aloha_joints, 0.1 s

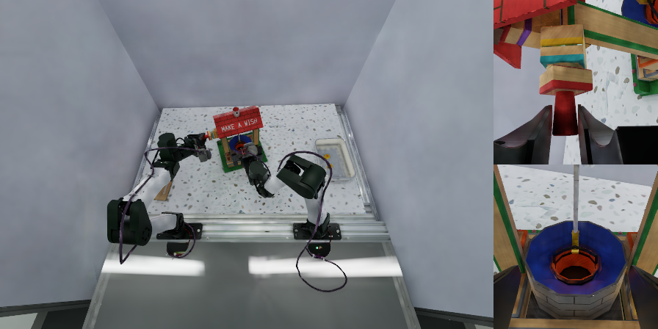R joints 55 111 41 76 37 -6, 352 13 136, 95 30 8, 30 -95 3, 85. L joints -5 67 38 10 40 77, 362 188 218, 67 -71 -22, -44 -14 -89, 18. Camera -208 -47 932, 51 5 -86, 1 -100 -5
[-0.090, 1.164, 0.661, 0.180, 0.707, 1.350, 0.21, 0.959, 1.942, 0.710, 1.324, 0.643, -0.098, 0.99]

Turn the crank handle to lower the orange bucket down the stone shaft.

[-0.091, 1.167, 0.647, 0.182, 0.711, 1.352, 0.13, 0.959, 1.942, 0.710, 1.324, 0.643, -0.098, 1.00]
